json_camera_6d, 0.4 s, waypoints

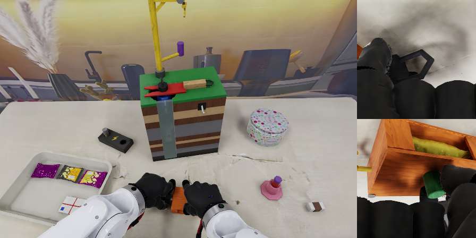R 23 237 639, -54 47 70, -25 71 -66, 13, tips -25 -132 204, -14 -143 197, -30 -119 117, -5 -123 123, 0 -119 94. L -39 248 676, 49 65 58, 15 -72 68, 25, tips -4 122 219, 1 151 207, -11 112 130, -3 124 111, 16 121 105. Camera 673, -4 -69 -72
{"right": {"position": [0.023, 0.237, 0.639], "rotation": [0.805, 0.530, 0.267, -0.246, 0.707, -0.663], "gripper": 0.013, "thumb": [-0.025, -0.132, 0.204], "index": [-0.014, -0.143, 0.197], "middle": [-0.030, -0.119, 0.117], "ring": [-0.005, -0.123, 0.123], "little": [0.000, -0.119, 0.094]}, "left": {"position": [-0.039, 0.248, 0.676], "rotation": [-0.859, 0.243, 0.451, 0.150, -0.722, 0.675], "gripper": 0.025, "thumb": [-0.004, 0.122, 0.219], "index": [0.001, 0.151, 0.207], "middle": [-0.011, 0.112, 0.130], "ring": [-0.003, 0.124, 0.111], "little": [0.016, 0.121, 0.105]}}

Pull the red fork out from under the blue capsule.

{"right": {"position": [0.021, 0.235, 0.638], "rotation": [0.805, 0.530, 0.268, -0.246, 0.708, -0.662], "gripper": 0.028, "thumb": [-0.030, -0.127, 0.206], "index": [-0.018, -0.150, 0.202], "middle": [-0.030, -0.119, 0.117], "ring": [-0.005, -0.123, 0.123], "little": [0.000, -0.119, 0.094]}, "left": {"position": [-0.037, 0.249, 0.674], "rotation": [-0.856, 0.243, 0.456, 0.156, -0.719, 0.677], "gripper": 0.000, "thumb": [-0.004, 0.122, 0.219], "index": [0.001, 0.151, 0.207], "middle": [-0.011, 0.112, 0.130], "ring": [-0.003, 0.124, 0.111], "little": [0.016, 0.121, 0.105]}}
